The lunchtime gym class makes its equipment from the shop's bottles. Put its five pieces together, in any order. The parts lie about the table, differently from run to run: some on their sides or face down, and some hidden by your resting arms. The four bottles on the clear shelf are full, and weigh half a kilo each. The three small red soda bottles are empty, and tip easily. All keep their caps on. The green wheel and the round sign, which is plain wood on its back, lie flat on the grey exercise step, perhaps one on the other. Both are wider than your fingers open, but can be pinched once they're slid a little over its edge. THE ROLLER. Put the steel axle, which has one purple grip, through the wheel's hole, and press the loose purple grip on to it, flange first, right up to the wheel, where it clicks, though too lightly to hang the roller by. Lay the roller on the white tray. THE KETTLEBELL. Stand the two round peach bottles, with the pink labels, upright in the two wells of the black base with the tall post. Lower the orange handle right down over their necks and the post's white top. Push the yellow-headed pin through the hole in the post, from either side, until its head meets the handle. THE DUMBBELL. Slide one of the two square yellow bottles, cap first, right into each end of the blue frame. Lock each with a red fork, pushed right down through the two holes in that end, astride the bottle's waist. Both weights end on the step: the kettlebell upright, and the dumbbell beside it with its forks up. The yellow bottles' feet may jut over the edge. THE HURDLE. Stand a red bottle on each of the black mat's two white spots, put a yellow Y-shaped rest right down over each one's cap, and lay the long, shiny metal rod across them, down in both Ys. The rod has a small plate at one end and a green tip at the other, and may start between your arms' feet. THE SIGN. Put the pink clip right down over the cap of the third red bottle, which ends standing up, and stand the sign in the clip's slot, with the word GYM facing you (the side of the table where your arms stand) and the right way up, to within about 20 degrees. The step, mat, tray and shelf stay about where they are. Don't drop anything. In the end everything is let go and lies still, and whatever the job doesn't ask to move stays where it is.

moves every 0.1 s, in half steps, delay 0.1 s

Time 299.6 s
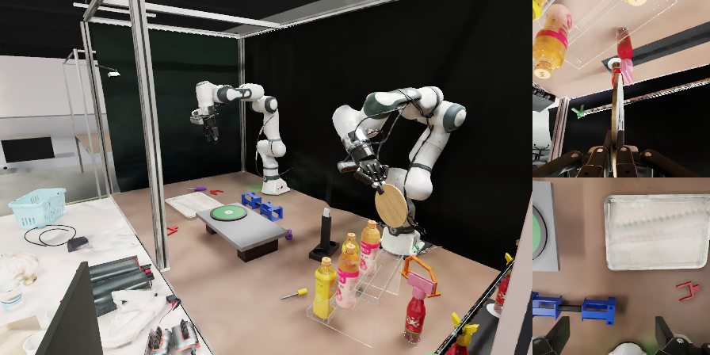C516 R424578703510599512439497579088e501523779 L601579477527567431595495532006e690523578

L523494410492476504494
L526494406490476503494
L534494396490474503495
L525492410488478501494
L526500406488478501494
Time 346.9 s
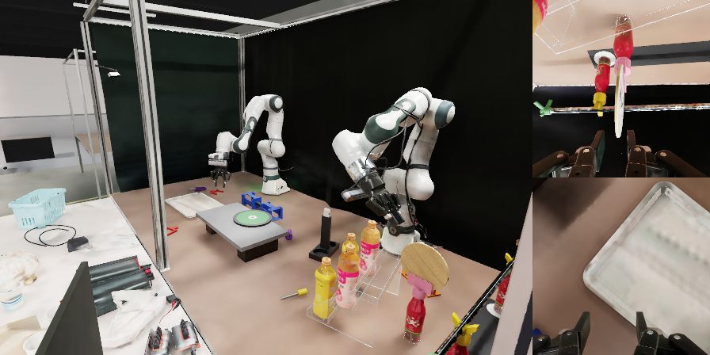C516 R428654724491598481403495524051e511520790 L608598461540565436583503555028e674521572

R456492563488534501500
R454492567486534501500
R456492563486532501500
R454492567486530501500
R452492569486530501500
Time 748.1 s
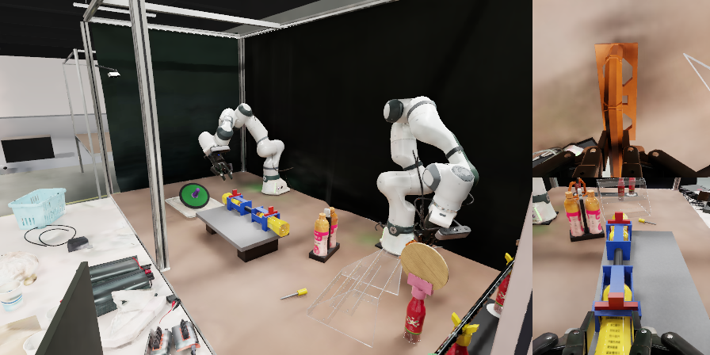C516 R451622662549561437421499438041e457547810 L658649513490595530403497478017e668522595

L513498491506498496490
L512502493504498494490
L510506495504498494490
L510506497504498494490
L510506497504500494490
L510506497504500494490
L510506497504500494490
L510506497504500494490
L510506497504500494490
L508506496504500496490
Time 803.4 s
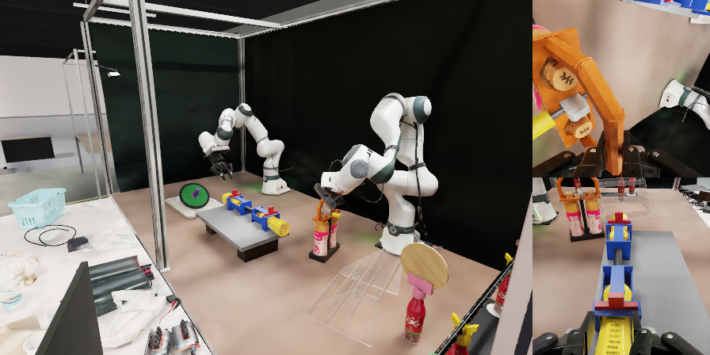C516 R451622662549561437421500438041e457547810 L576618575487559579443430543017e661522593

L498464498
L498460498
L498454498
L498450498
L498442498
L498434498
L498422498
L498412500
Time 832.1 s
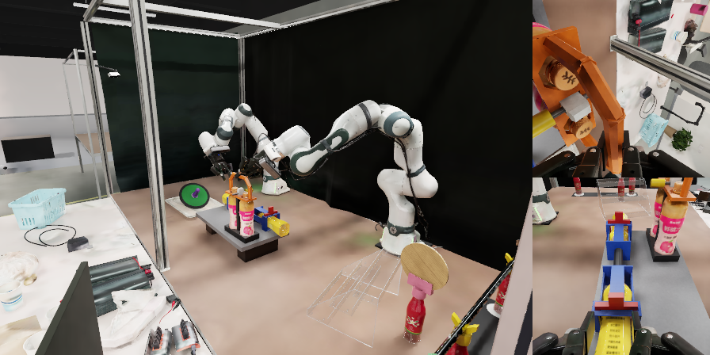C516 R451622662549561437421499438041e457547810 L473593569419559507445430454021e633529561

L506520500498502496528
L504504500498500498516
L506492500
L506486500
L506484500
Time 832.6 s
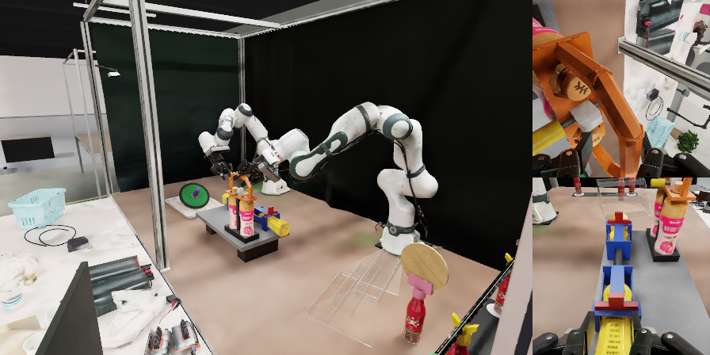C516 R451622662549561437421499438041e457547810 L473598569421561508443433453053e632530560

L506484500
L506484500
L506484500
L506484500
L506484500
L510482499
L514480501
L520476499
L528474496
L542468491
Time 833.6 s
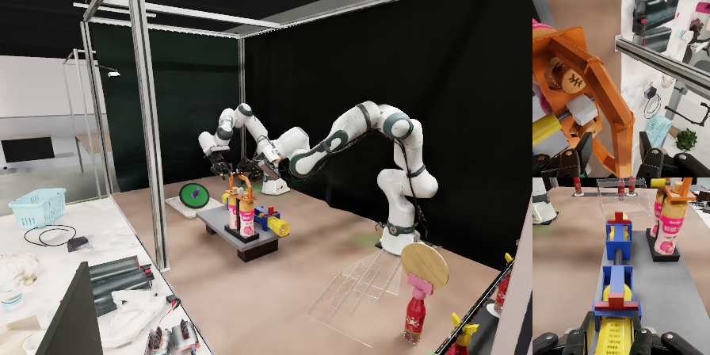C516 R451622662549561437421499438041e457547810 L473595570420560508444431454053e633529561

L553466489
L555472489496498496500
L555484489496496494500
L549492489496494494500
L545496489496494496500
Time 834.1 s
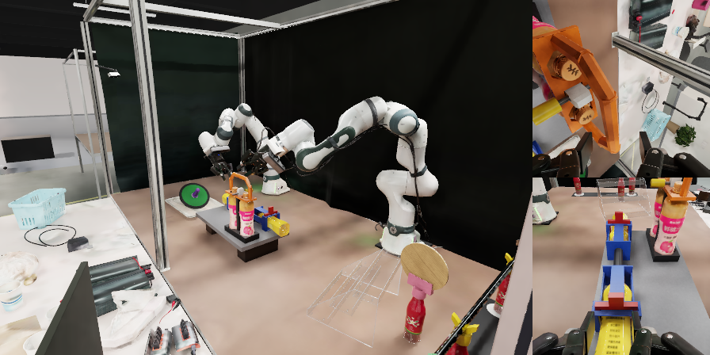C516 R451622662549561437421499438041e457547810 L479586570420559510443431455053e641526562

L541496487496494496500
L539496484496494496500
L537492482494494494500
L535490480494492494500
L533492478494492494500
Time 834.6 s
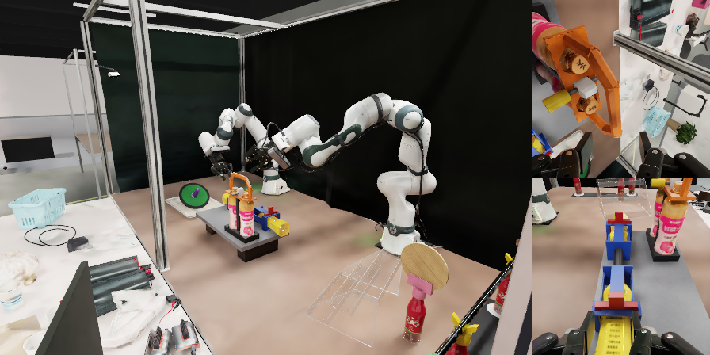C516 R451622662549561437421499438041e457547810 L484581571420559511443431455053e646524565

L529492476496492496500
L525490478498490498500
L523482485502492500500
L528466492504494500500
L534452494506496502500
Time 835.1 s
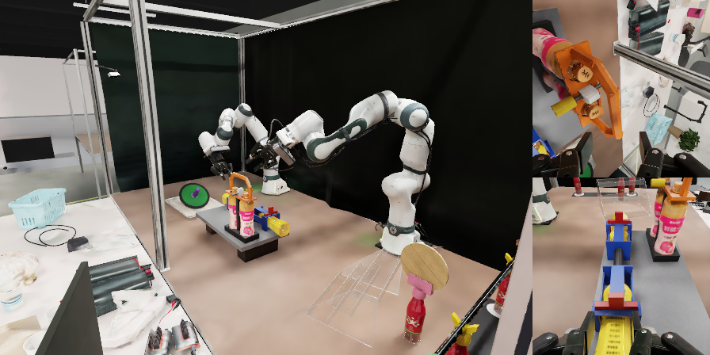C516 R451622662549561437421499438041e457547810 L488579568422562506442431457053e652522566

L532456496508498502500
L526464496508500504500
L520476499508500504500
L514486501506500502500
L512490503506498502500
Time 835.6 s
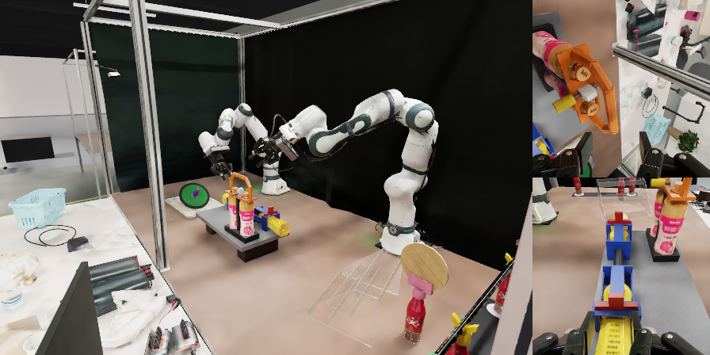C516 R451622662549561437421499438041e457547810 L491575567422562506442431457053e655522564

L510490503506498502500
L510488501506498502500
L510488499506498502500
L510488499506498502500
L510488499506498504500
L510488499506498504500
L510488499506498504500
L510486499506498504500
L510486499506498504500
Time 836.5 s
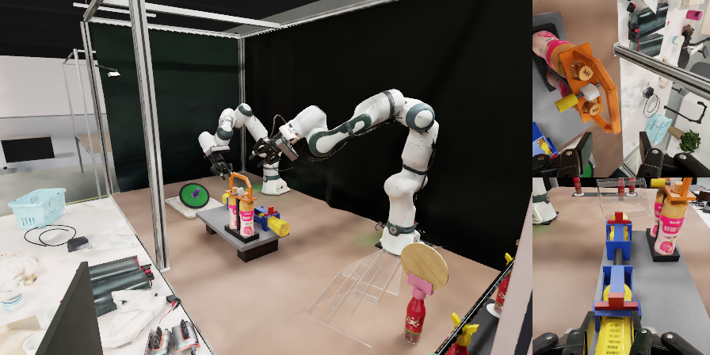C516 R451622662549561437421499438041e457547810 L491575568422562506442431457053e655522564

L510486499506498504500
L508488500504498504500
L508490500
L506490502
L506490502
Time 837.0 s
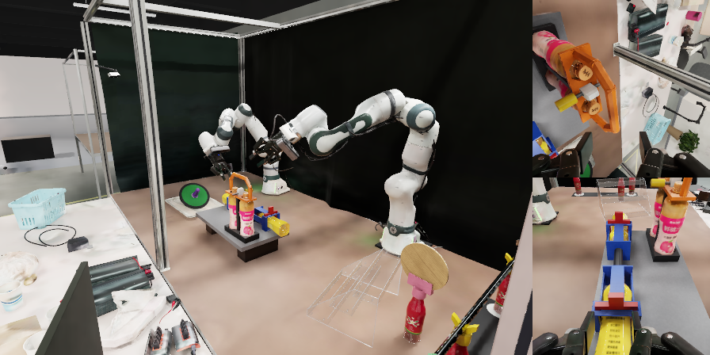C516 R451622662549561437421499438041e457547810 L492575568422562506442431456053e656522563

L506490502
L506490500
L506490500
L506492500
L504492500
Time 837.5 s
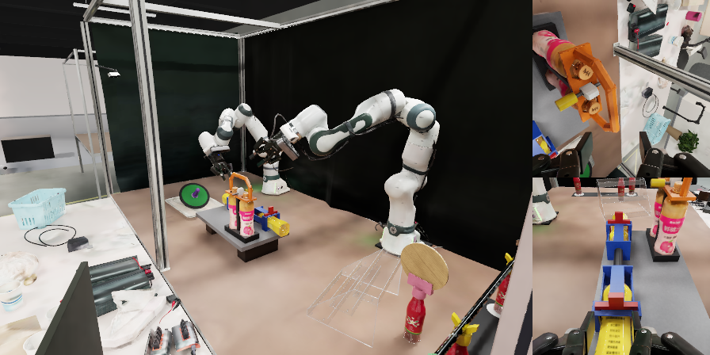C516 R451622662549561437421499438041e457547810 L492574568422562506442431456053e656522563

L504494500
L504492500
L504492500
L504492500
L504492500
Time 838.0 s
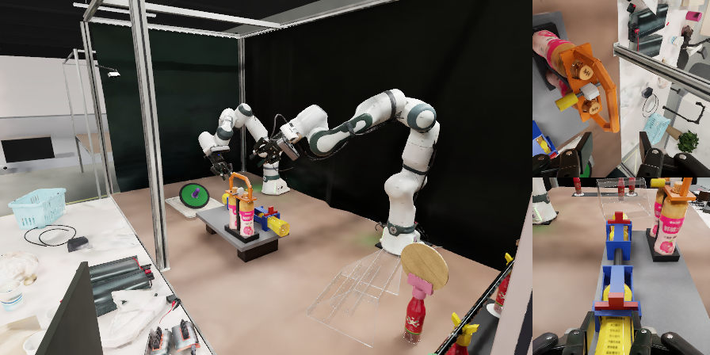C516 R451622662549561437421499438041e457547810 L492574568422562506442431456053e656522563

done
